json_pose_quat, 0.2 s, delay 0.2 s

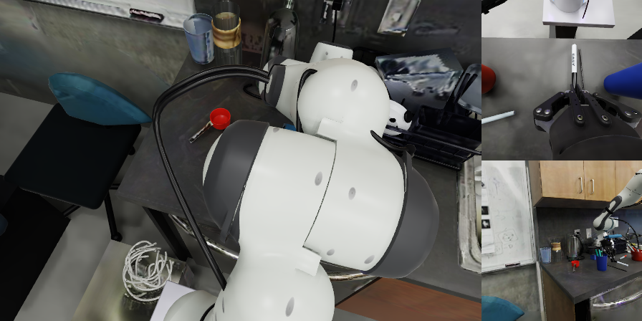R 444 -6 39, -48 4 -88, 2 100 3, 11. Camera 14 -17 836, 47 17 -86, 31 -95 -2
{"arm": {"position": [0.444, -0.006, 0.039], "rotation": [0.248, -0.007, -0.969, -0.019], "gripper": 0.011}}

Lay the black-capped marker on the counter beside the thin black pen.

{"arm": {"position": [0.453, -0.011, 0.017], "rotation": [0.237, -0.018, -0.971, -0.002], "gripper": 0.000}}
